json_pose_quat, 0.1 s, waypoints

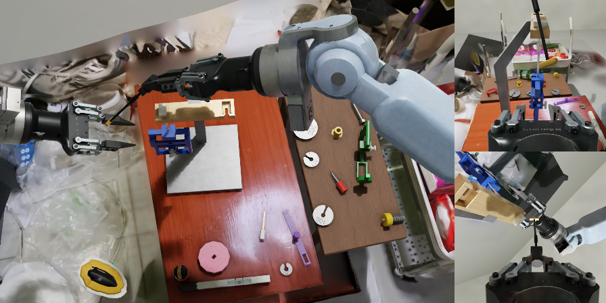R 498 69 487, 20 89 -41, -67 43 60, 18. L 485 134 308, -5 -87 -50, -100 6 0, 38. Camera 108 6 1352, 30 -4 -95, -13 -99 0
{"right": {"position": [0.498, 0.069, 0.487], "rotation": [0.279, -0.260, 0.799, 0.466], "gripper": 0.018}, "left": {"position": [0.485, 0.134, 0.308], "rotation": [0.366, 0.595, -0.628, 0.344], "gripper": 0.038}}

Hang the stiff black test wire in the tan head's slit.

{"right": {"position": [0.468, 0.070, 0.496], "rotation": [0.275, -0.371, 0.789, 0.405], "gripper": 0.000}, "left": {"position": [0.486, 0.133, 0.308], "rotation": [0.367, 0.595, -0.628, 0.343]}}
